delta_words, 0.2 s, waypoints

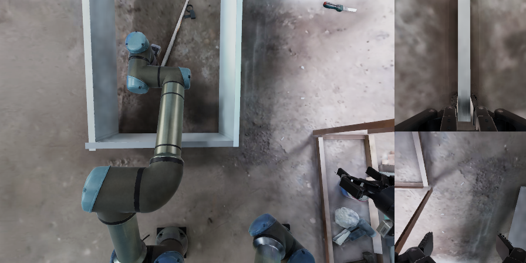R 498 578 -68, 0 88 47, -100 1 -2, 87. L -135 981 337, 10 99 -5, 94 -12 -33, 20. Camera 993, 6 100 8, 100 -6 0

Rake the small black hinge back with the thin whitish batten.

L right 13 down 1 cw 10 close 20
